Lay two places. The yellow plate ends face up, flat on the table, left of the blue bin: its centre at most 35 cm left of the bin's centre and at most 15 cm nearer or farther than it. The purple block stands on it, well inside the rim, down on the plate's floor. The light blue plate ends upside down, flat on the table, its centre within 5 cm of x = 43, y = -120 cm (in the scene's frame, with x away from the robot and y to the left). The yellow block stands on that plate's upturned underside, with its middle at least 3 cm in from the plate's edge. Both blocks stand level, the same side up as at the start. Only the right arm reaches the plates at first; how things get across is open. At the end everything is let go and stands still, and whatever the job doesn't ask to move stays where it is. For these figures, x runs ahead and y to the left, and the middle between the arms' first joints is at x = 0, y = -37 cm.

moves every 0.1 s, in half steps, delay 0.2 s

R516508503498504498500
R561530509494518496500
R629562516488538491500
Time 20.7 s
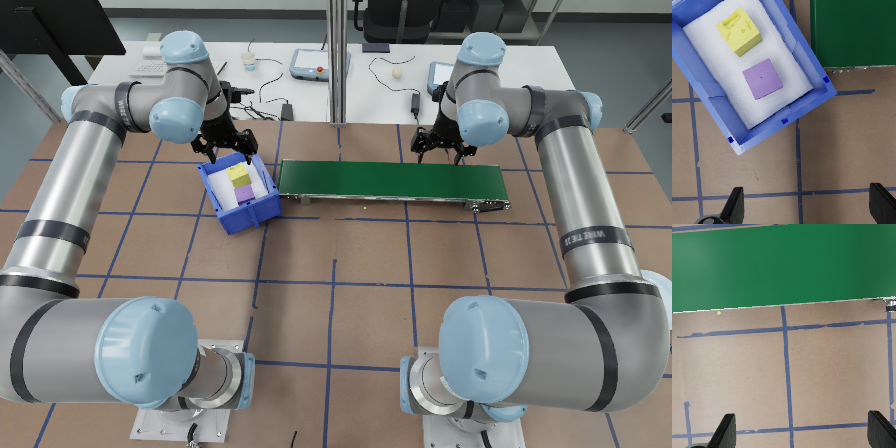C559 R566671396500600505599501490088 L438671397501600503600499494088

R711602514479562485500
R687590511483556487500
R748618494477574481500
R690590489481556485500
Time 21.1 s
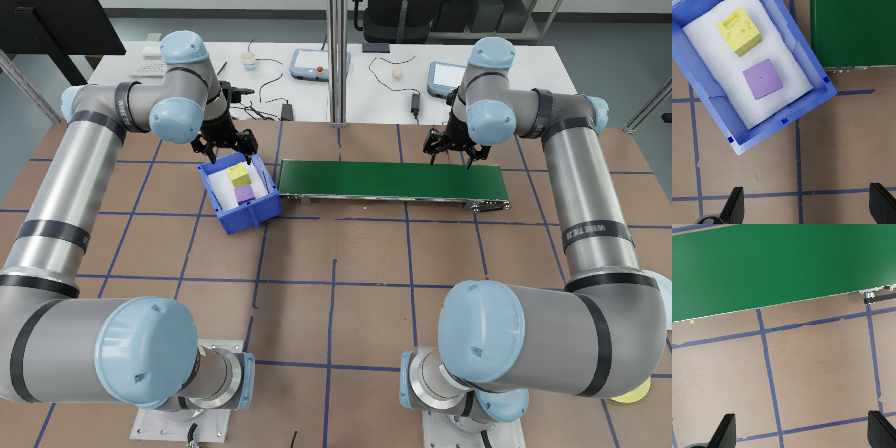C559 R579677397503600500597497477088 L438671397501600503600499494088

R754620459475576481500
R698594462479558485500
R764626423471580481500
R705598432477562485500
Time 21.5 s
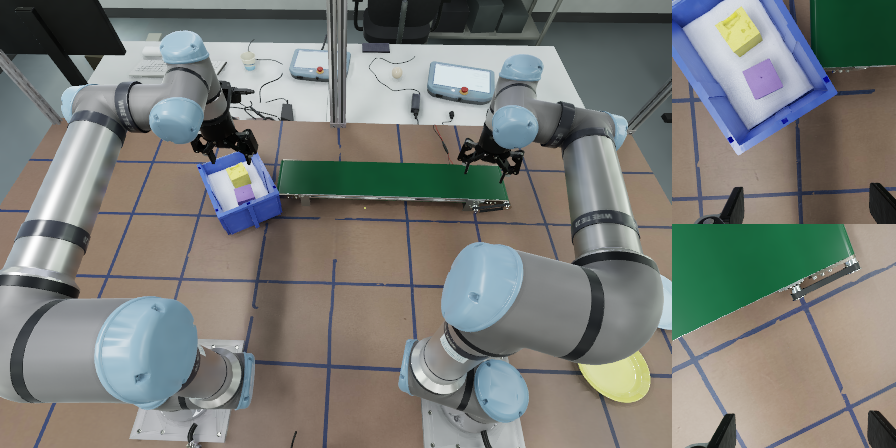C559 R606690396509599490587487452088 L438671397501600503600499494088

R762630381469582480500
R701600400475564485500
R749628343467582480500
R688598373475564485500
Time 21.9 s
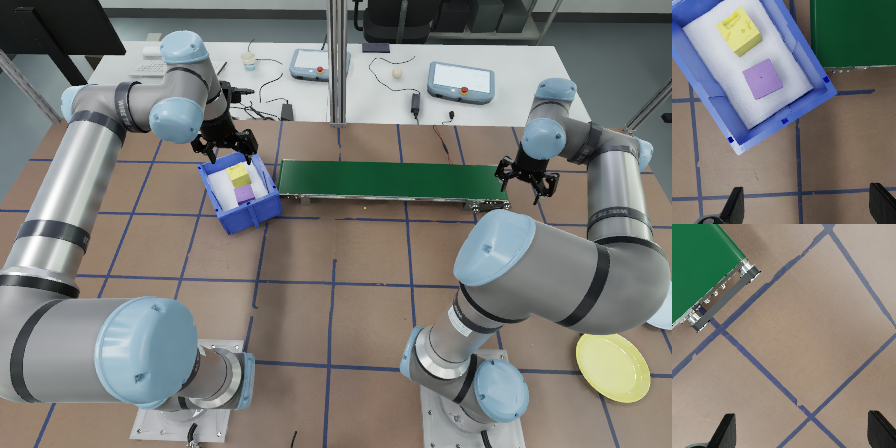C559 R634703387511596476568475431088 L438671397501600503600499494088

R721620315467580482500
R665592352475562485500
R684610297467576484500
R634584339475556487500
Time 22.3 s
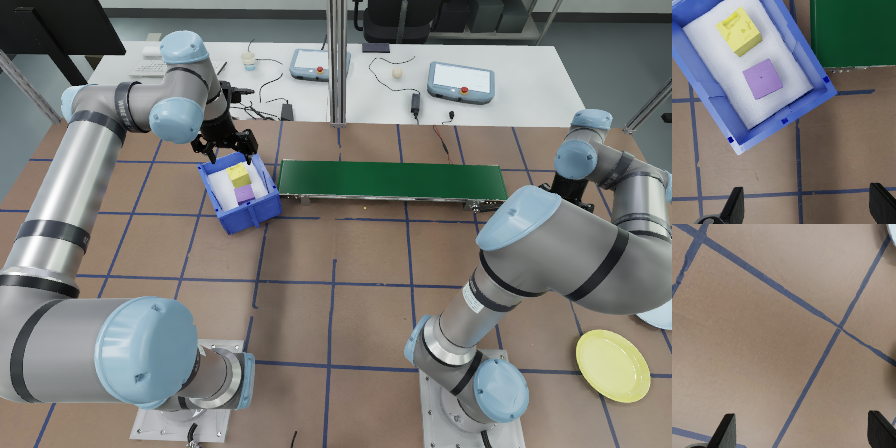C559 R660717370508592462542462418088 L438671397501600503600499494088

R646598295469568486500
R604574341475550489500
R607584306471558489500
R596584293469560490500
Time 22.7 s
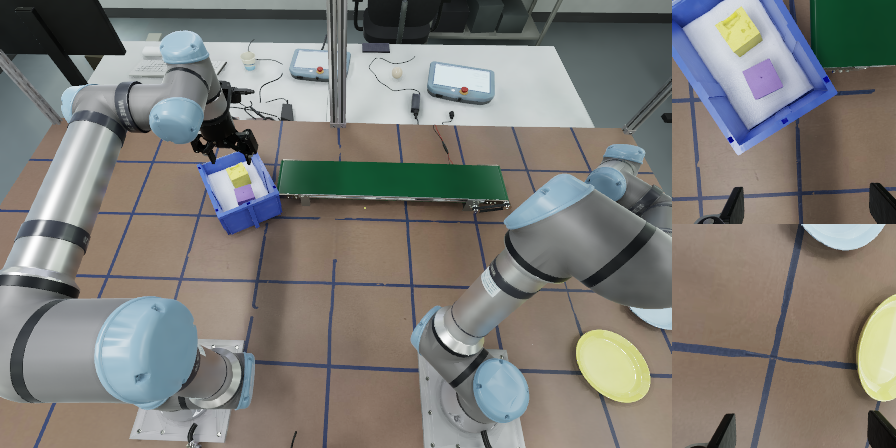C559 R679728349501586450516450415088 L438671397501600503600499494088

R584580294471558489500
R563566327476548491500
R540544380484532495500
R522526429490518497500
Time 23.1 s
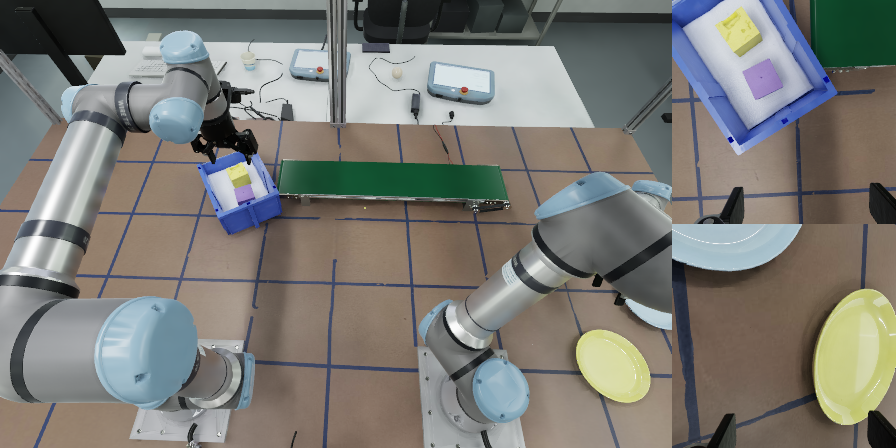C559 R691738326492580441494440420088 L438671397501600503600499494088

R510514461494510498500
R505508482
R502504492
R502502496
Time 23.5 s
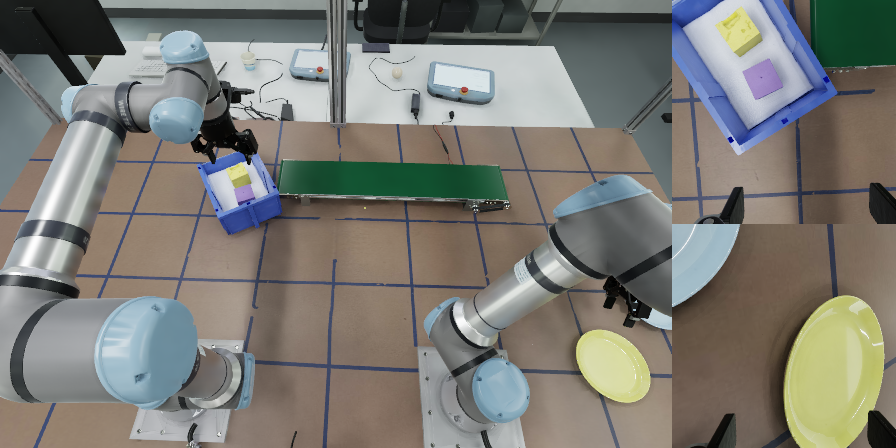C559 R695742314487577437484436425088 L438671397501600503600499494088

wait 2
L498504504500502500500
L495512516500508500500
L490526537500516500500
L483544559500528502500
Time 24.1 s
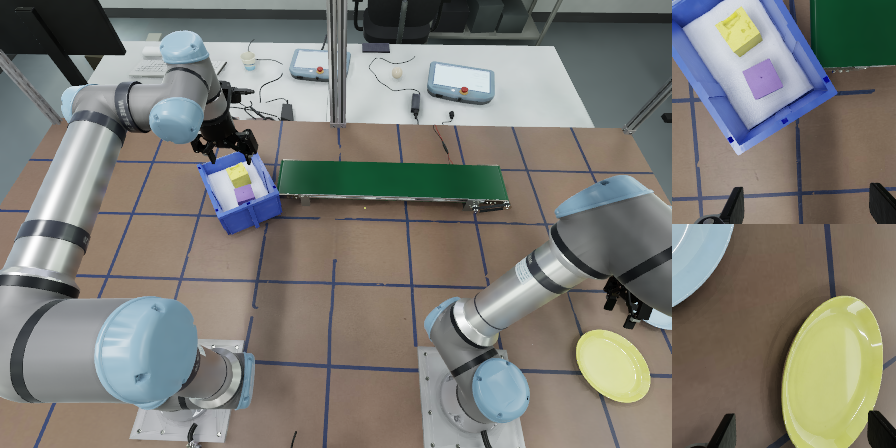C559 R695742314486576437484436425088 L438671397501600503600499493088

L476562581498538502500
L467580602498548502500
L460598618498558502500
L452614631498564502500
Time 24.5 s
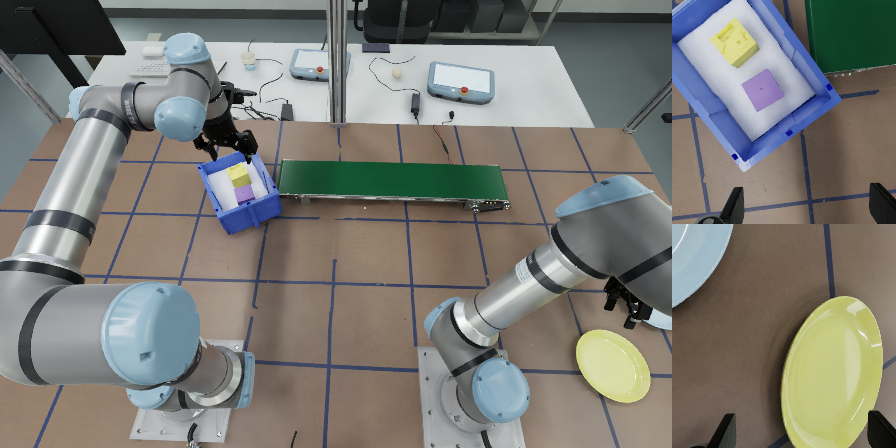C559 R695742314486576437484436425088 L436674401501600503599500486088

L447628635498570502500
L441642637498574502500
L439650633498576502500
L436656627498574502500
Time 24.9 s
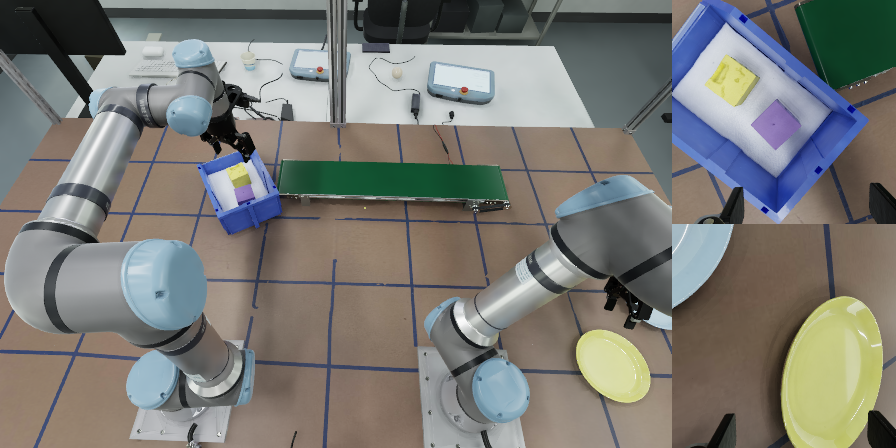C559 R695742314486576437484436425088 L431688418500600501591500459088

L438656617498572502500
L439650605498568500500
L442640591498562500500
L450624577500554500500
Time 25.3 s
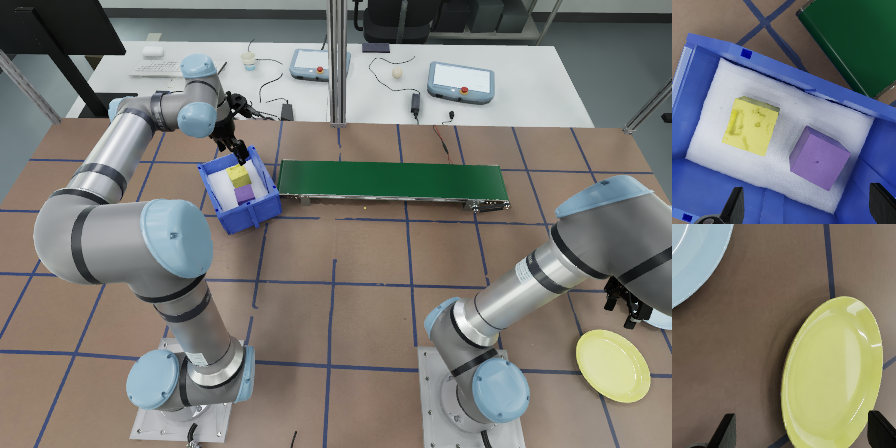C559 R695742314486576437484436425088 L423707433500600500574500433088

L459604560500544500500
L470576544500532500500
L479550527500520500500
L489528517500512500500
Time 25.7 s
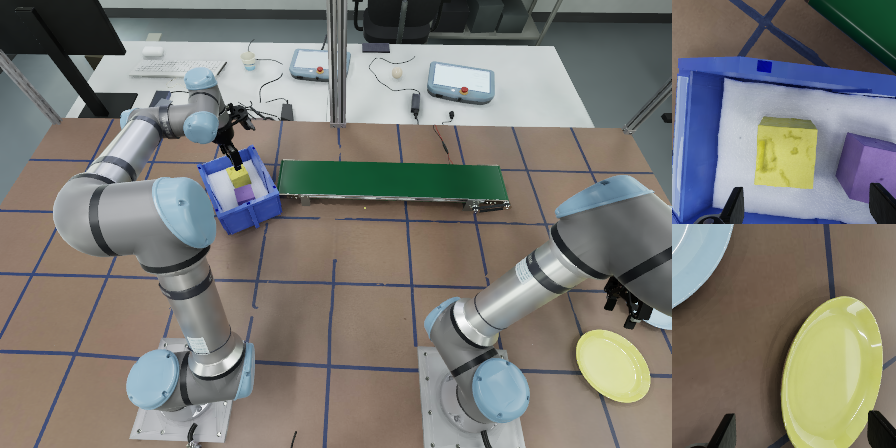C559 R695742314486576437484436425088 L417722443500600500556500417088

L492514508500506500500
L496506506
L498504504
hold
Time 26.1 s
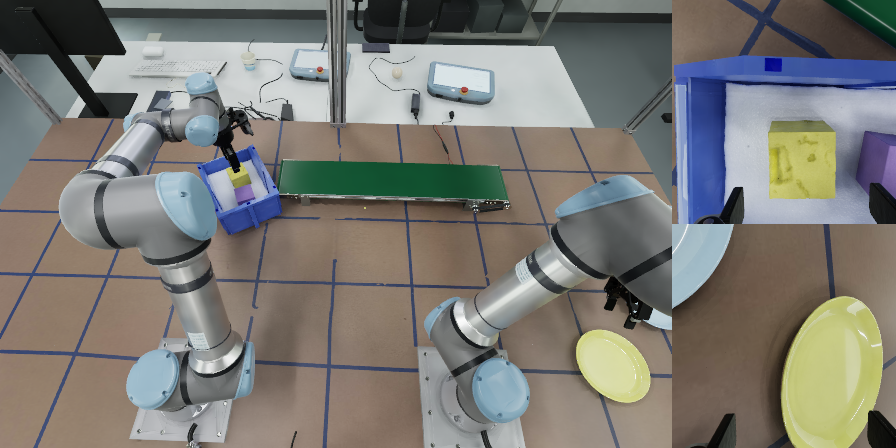C559 R695742314486576437484436425088 L415727445500600500551500414088

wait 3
R498504498500500500492 L502508502
R498506498500500500492 L504518504
R496510496500500500484 L506526504500502500493
R496512496500500500484 L508534502500502500493
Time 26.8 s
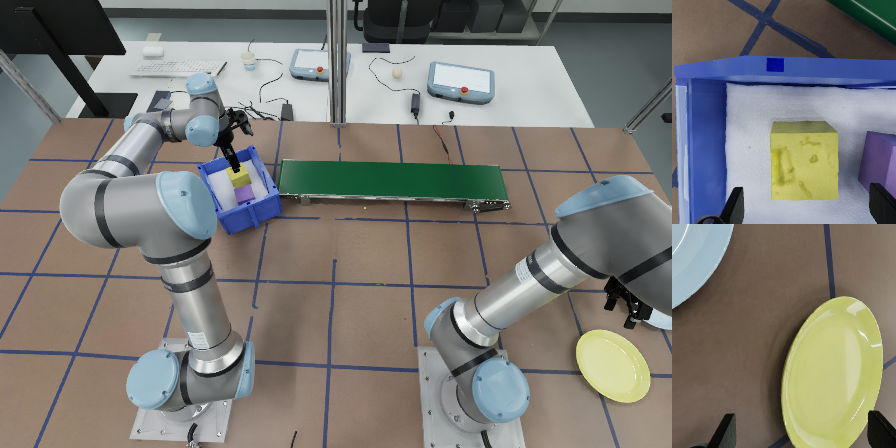C559 R695742314486576437484436425088 L415727445500600500550500414088

R496514494500500500483 L510538500500504500491
R496516494500500500485 L510540500
R494516494500500500483 L508542500500502500495
R494516494500500502484 L506542498
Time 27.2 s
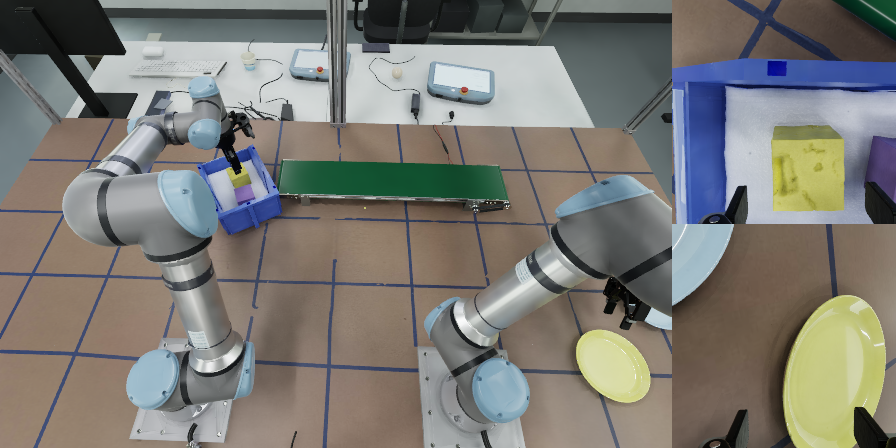C559 R695744313487577437483436425072 L416731446500600500550500413082

R494516494500500502483 L504544498
R496516492500500502484 L504544498
R496516492500500500483 L504540498
R496516492500500500485 L504538498
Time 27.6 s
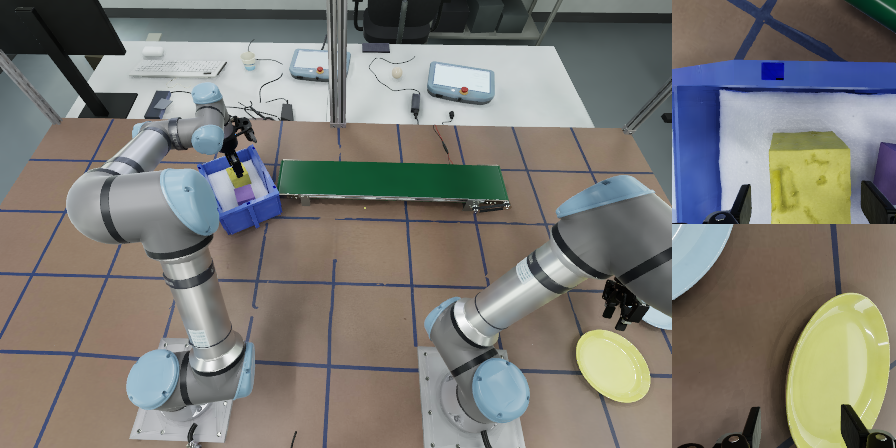C559 R694745313486577437484436425057 L416736446500600500549500413079

R496518492500500500484 L504530496498500500460
R494518492500500500485 L502522496498500500460
R496518490500500500487 L502516496498500500460
R496518490500500500488 L502512496
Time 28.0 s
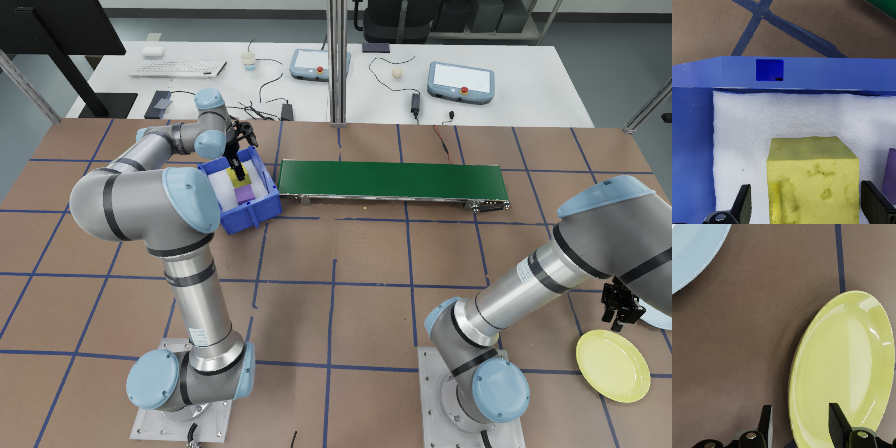C559 R694747312486577437484436425042 L416739446500600500549500413079

R495518488498500500491 L502508498500500500460
R495518488498500500492 L502504498500500500460
R495518488498500500494 L502492498500500500460
R497516486 L502482498500500500460
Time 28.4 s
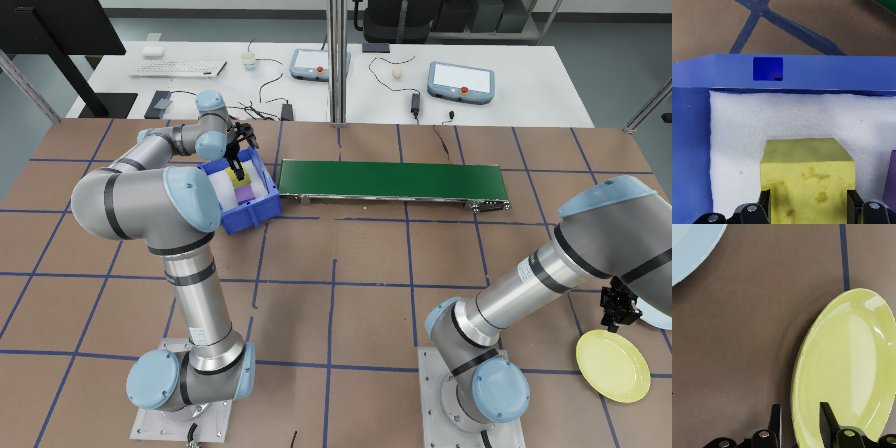C559 R693749311487577437484436425029 L417741446500600500549500413050

R497516486 L502472496500500500460
R497516486 L502462498
R498514490500500500495 L502454500
R498512492500500500495 L502452500
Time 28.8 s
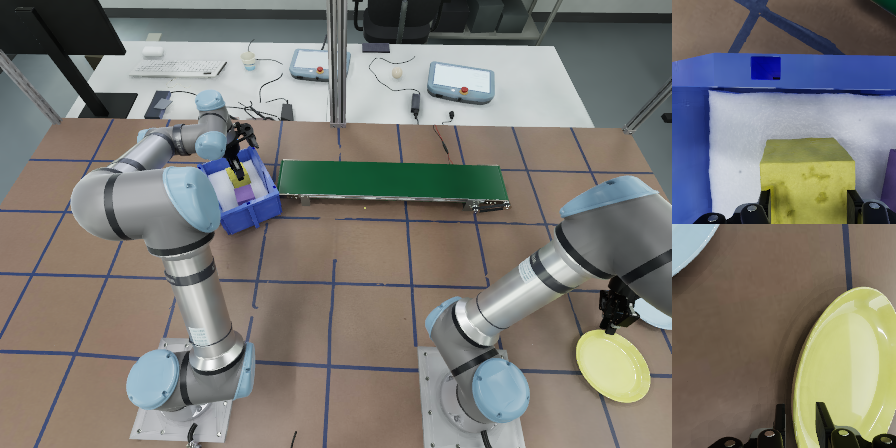C559 R693751310487577437484436425024 L417740446500600500549500413050

R498512494500500500491 L502452500
R500510494500500502491 L502452498
R500510494500500502492 L502452498
R500508496500500502493 L502452498
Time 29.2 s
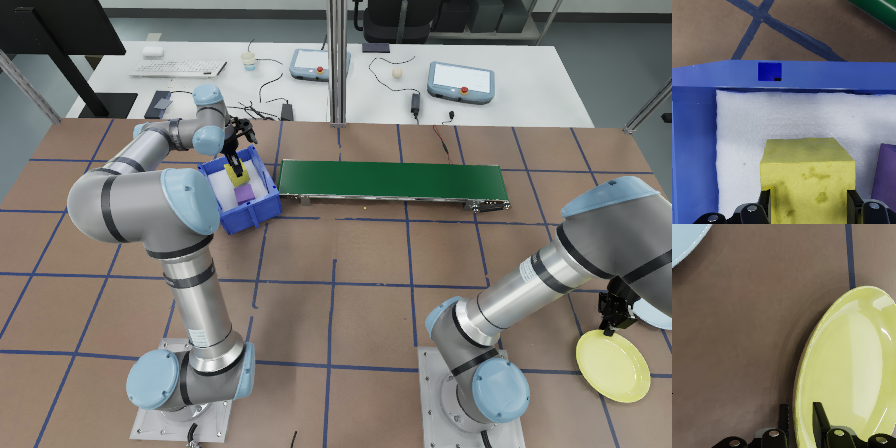C559 R692752309487577437484436425019 L417735446500600500549500413050

R500508496500500500492 L502452500
R498508498500500500492 L502452500
R498508498500500500490 L502452500
R498506498500500500491 L502452500
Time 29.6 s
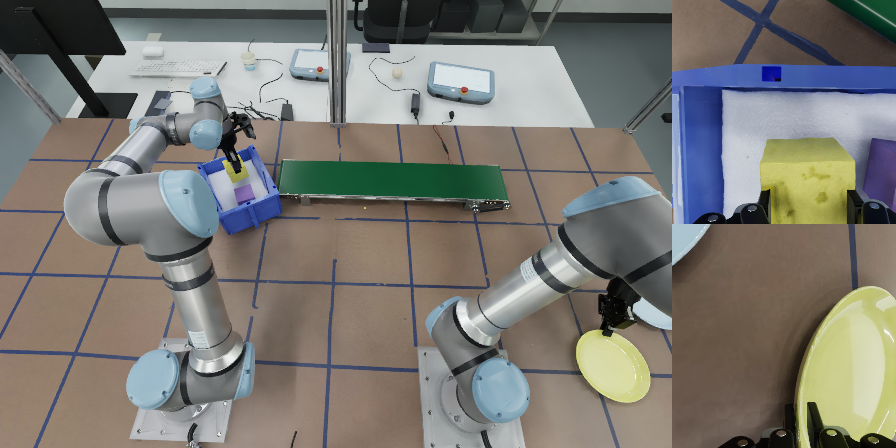C559 R692753308487577437484436425012 L417730446500600500549500413050

R500506498500500500492 L502452498
R500504498500500500493 L502452498
R500502498500500500495 L502452498
L502452498
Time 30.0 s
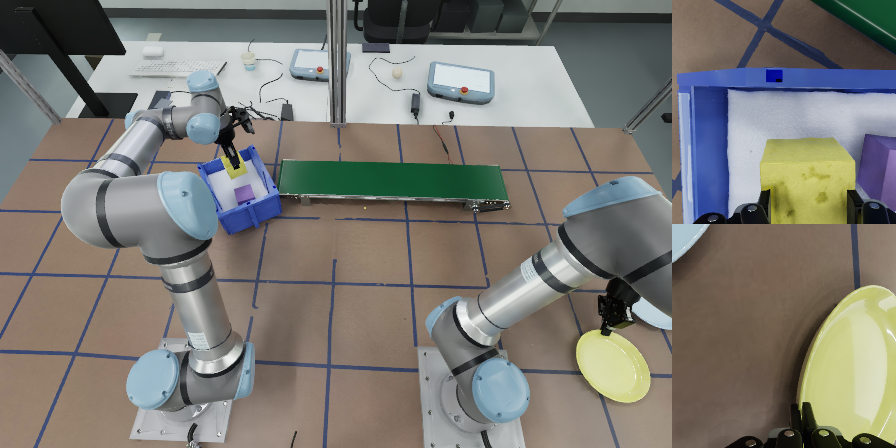C559 R692754308487577437484436425005 L417725446500600500549500413050

R500498500 L502452500
R500494500 L502452500
R500488500 L502452500
R500482500 L502452498
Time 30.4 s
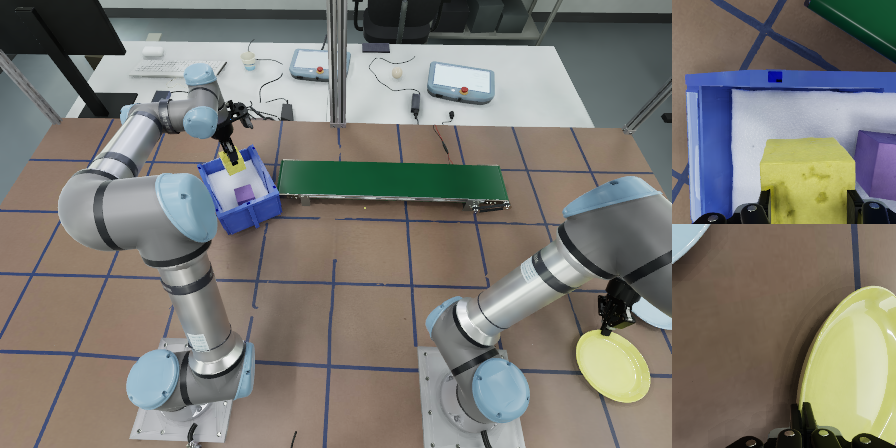C559 R692754308487577437484436425004 L417720446500600500549500413050

R500478500 L502452498
R502474500 L502452498
R502474500 L502452498
R502472500 L502452498
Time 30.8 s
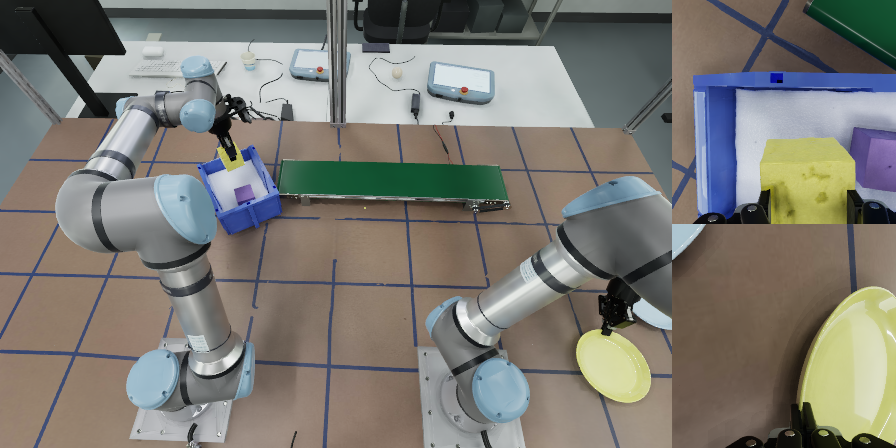C559 R692752308487577437484436425004 L417715446500600500549500413050

R502468500 L502452498
R502462500 L502452498
R502458500 L502452498
R502456500 L502452498
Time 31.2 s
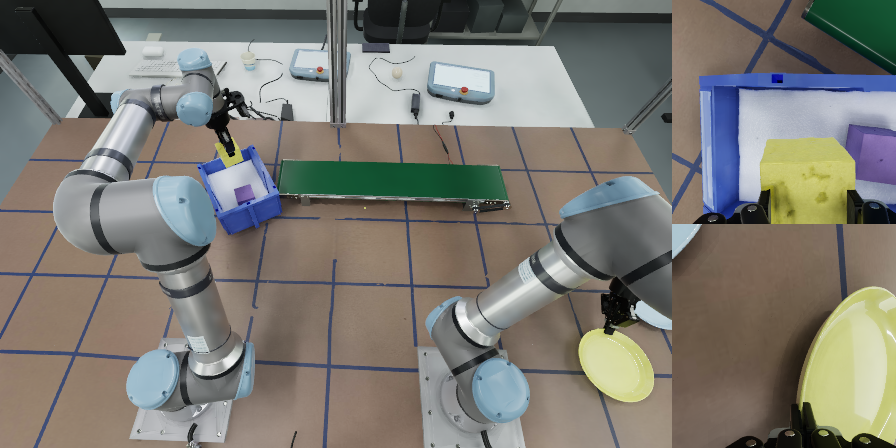C559 R692750308487577437484436425004 L417710446500600500549500413050

R502454500 L502452498
R502454500 L502452498
R502452500 L502452498
R502452500 L502450498
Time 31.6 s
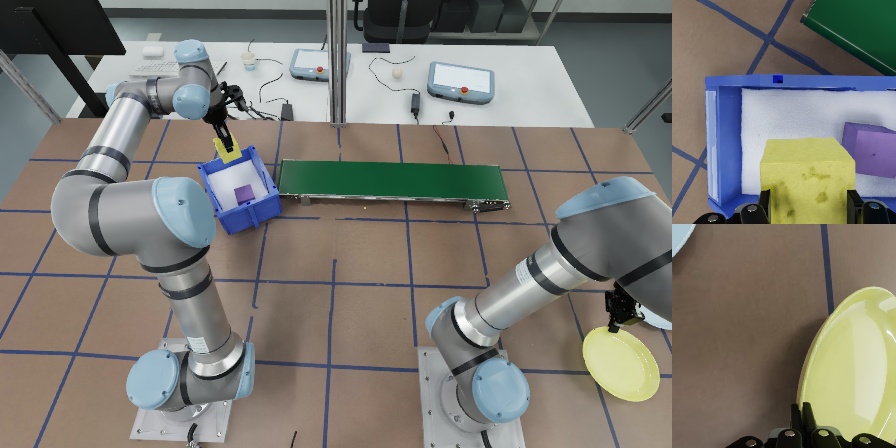C559 R692745308487577437484436425004 L417705446500600500549500413050

R502452500 L502450498
R502452498 L502452498
R502464498 L502462498
R502474498 L502472498
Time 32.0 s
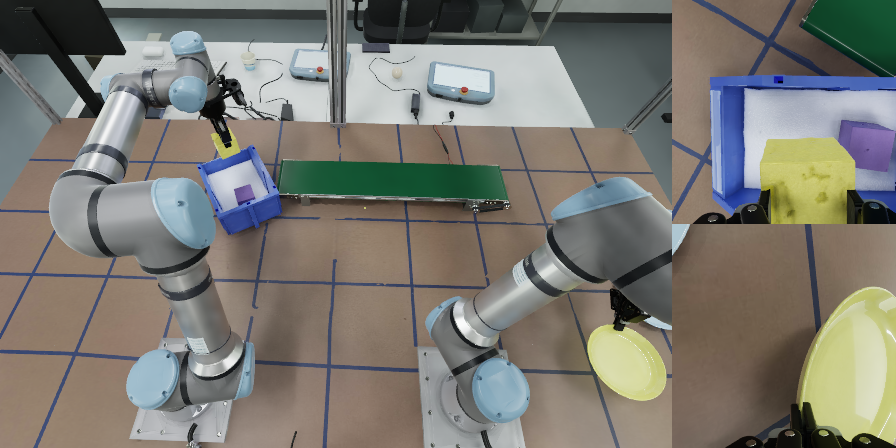C559 R692740308487577437484436425004 L417700446500600500549500413050

R502484500 L502482498
R502490500 L502488498
R502494500 L502492498
R502494500
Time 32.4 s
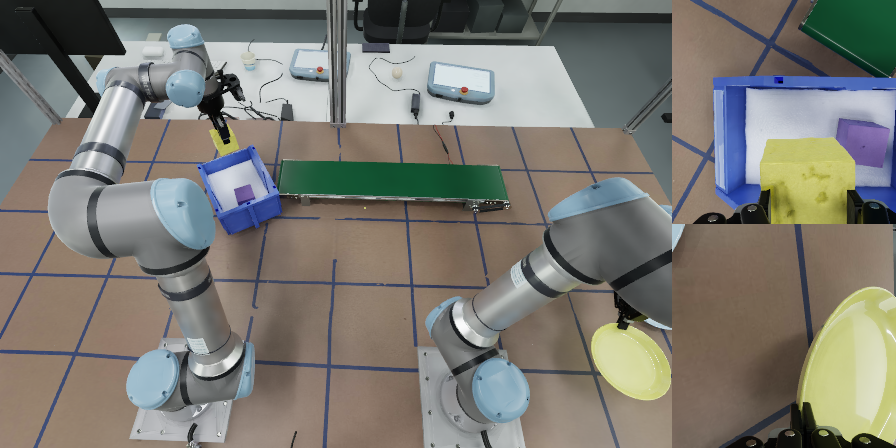C559 R692736308487577437484436425004 L417696446500600500549500413050

R500496500
R500496500
hold
L500504502
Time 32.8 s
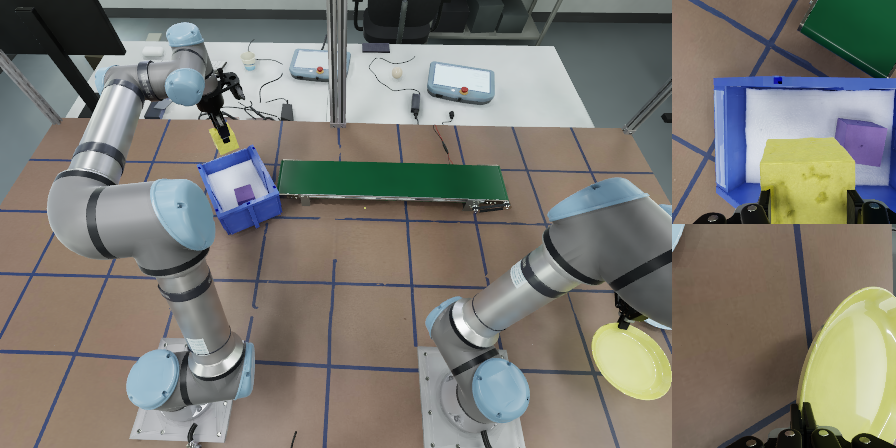C559 R692736308487577437484436425004 L417695446500600500549500413050

L498504502
L498504502
L498504500
L498504500
L500504500
R495502510 L500504500
R476510537504504498496 L500504500
R444520577508510498496
R400530625512516495496
R354540667516522495496
R304544700518528497496
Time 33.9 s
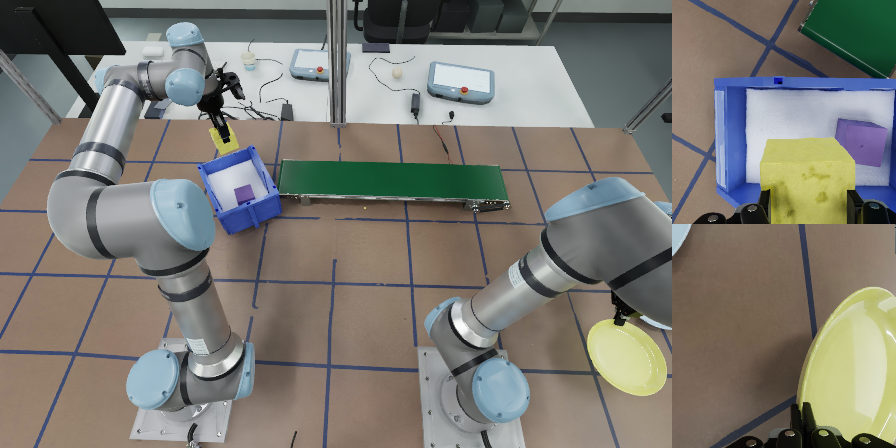C559 R689736312486578438482437424004 L417695446500600500549500413050

R334536660514524497496
R296536668512528499496
R260532670508532502496
R302524632506528504496
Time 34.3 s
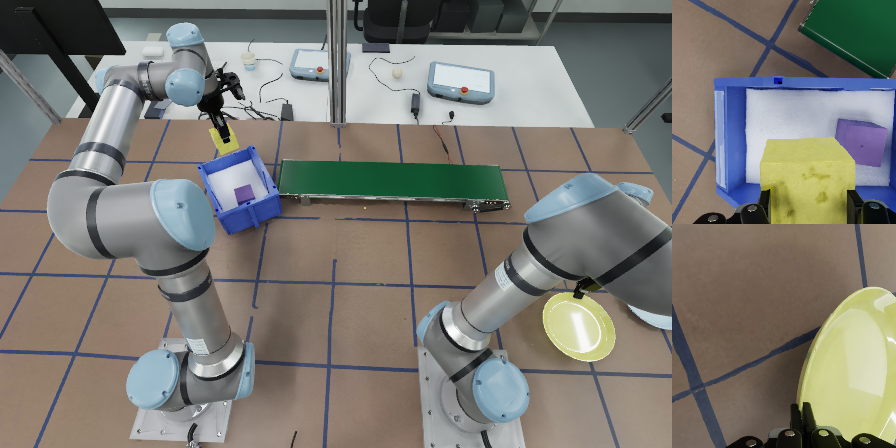C559 R671741333482582446473443422004 L417695446500600500549500413050

R262520636502532506496
R320514593500524504496
R281510597498528506496
R246506595494532506496
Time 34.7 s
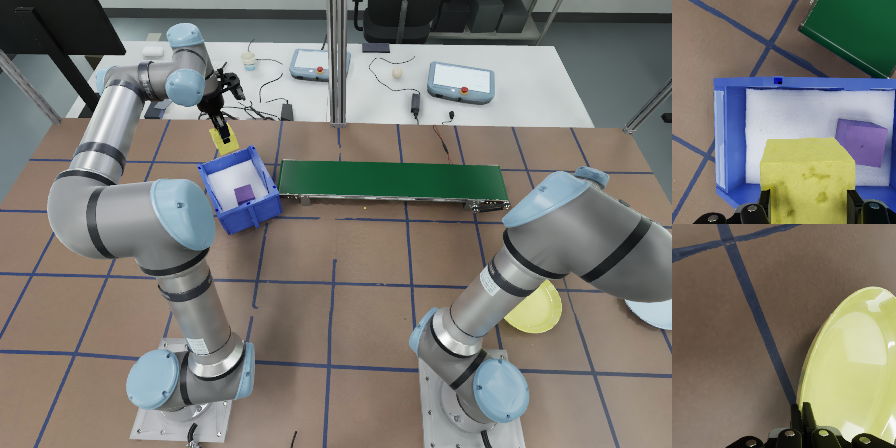C559 R645744352475584451464445425004 L417695446500600500549500413050

R289504573494526506496
R267498566490530506496
R264494552486530507496
R264490542484530507496
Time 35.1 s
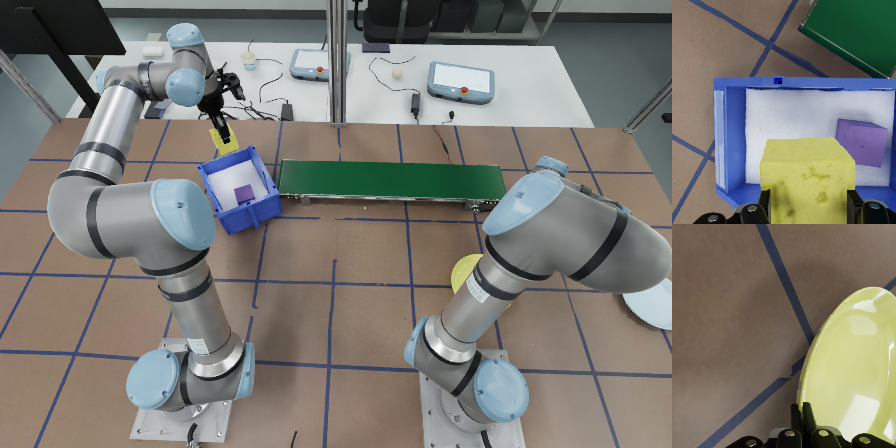C559 R619745363468582453457443430004 L417695446500600500549500413050

R285490529484526507496
R331490516486520507496
R388494508490514504496
R434496503494508502496
